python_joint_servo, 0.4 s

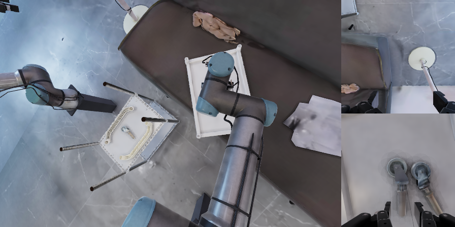R joints 111 -43 71 -114 -87 -196, 635 -164 103, -8 2 -100, 61 -79 -6, 41. L joints 73 -126 111 -102 -82 -16, 372 637 522, 47 0 -88, -2 100 -1, 88. Camera 515 -282 875, -15 28 -95, 62 -72 -31
right.servo_j([1.944, -0.748, 1.232, -1.986, -1.520, -3.419])
right.gripper.move(0.041)
left.servo_j([1.273, -2.204, 1.940, -1.782, -1.434, -0.286])
left.gripper.move(0.088)

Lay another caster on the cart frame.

right.servo_j([1.945, -0.723, 1.245, -2.023, -1.521, -3.418])
